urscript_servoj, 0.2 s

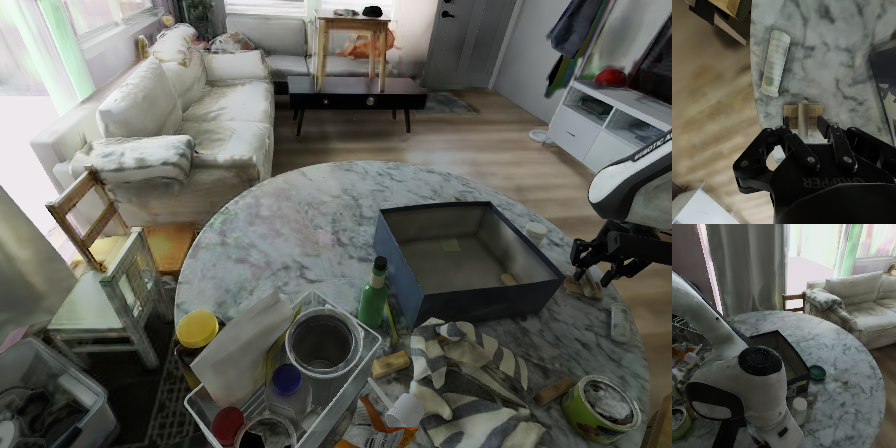R joints -13 23 -31 -132 23 151 -4, 355 -376 43, -3 -1 -100, 86 51 -3, 53. Camera 373 423 585, 56 -54 -63, -65 -75 5
servoj([-0.2318, 0.4026, -0.5325, -2.3085, 0.3970, 2.6391, -0.0628])
rq_move(104)

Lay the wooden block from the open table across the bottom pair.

servoj([-0.2585, 0.4059, -0.5089, -2.3004, 0.4338, 2.6458, -0.1065])
rq_move(105)
